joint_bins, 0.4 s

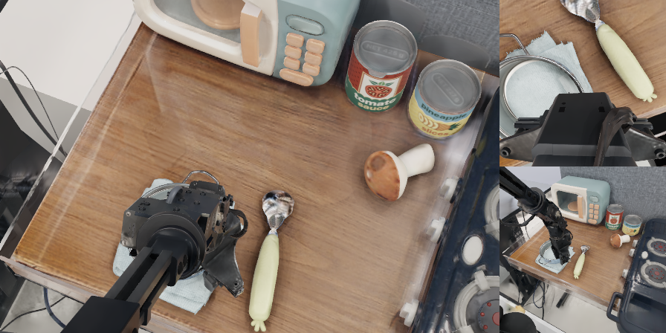R joints 16 12 40 5 39 33, 246 69 32, 1 0 -100, -41 -91 0, 23. Camera 61 -58 770, 37 16 -91, 39 -92 0

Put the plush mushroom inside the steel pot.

109 120 99 121 172 126 120
